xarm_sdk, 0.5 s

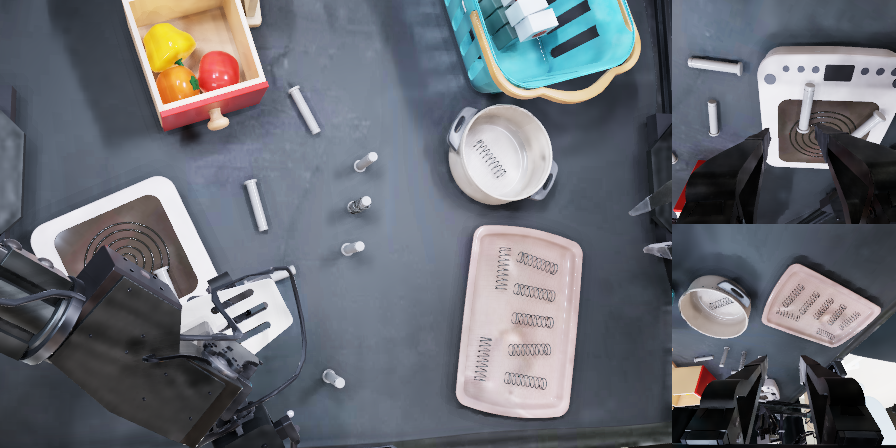R -71 -239 175, -14 45 -88, -96 -29 0, 32. L -136 201 101, 20 -1 -98, -44 89 -10, 34. Camera -120 202 715, 10 -22 -97, -3 -97 22
right.set_servo_cartesian([-71.3, -239.2, 175.3, 179.8, 27.8, -73.1])
right.set_gripper_position(454)
left.set_servo_cartesian([-135.5, 201.1, 100.7, -174.1, 9.7, -152.6])
left.set_gripper_position(478)

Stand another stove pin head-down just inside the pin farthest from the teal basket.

right.set_servo_cartesian([-71.2, -239.1, 175.3, 179.8, 27.9, -73.1])
right.set_gripper_position(453)
left.set_servo_cartesian([-131.2, 217.2, 92.6, -178.0, 18.5, -155.7])
left.set_gripper_position(480)
